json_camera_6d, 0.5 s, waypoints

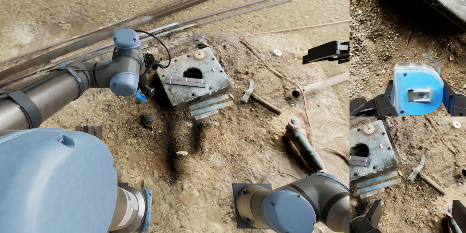R 381 -146 424, -1 -9 100, 100 -2 0, 88. L -150 -103 764, -2 41 91, 83 51 -21, 58. Camera 813, 0 -38 -92
{"right": {"position": [0.381, -0.146, 0.424], "rotation": [-0.021, -0.996, -0.086, 1.000, -0.021, 0.003], "gripper": 0.088}, "left": {"position": [-0.150, -0.103, 0.764], "rotation": [0.552, -0.756, 0.351, 0.834, 0.509, -0.213], "gripper": 0.058}}

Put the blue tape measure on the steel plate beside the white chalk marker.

{"right": {"position": [0.381, -0.146, 0.424], "rotation": [-0.021, -0.996, -0.086, 1.000, -0.021, 0.004], "gripper": 0.088}, "left": {"position": [0.056, -0.169, 0.792], "rotation": [0.552, -0.767, 0.327, 0.834, 0.510, -0.212], "gripper": 0.048}}
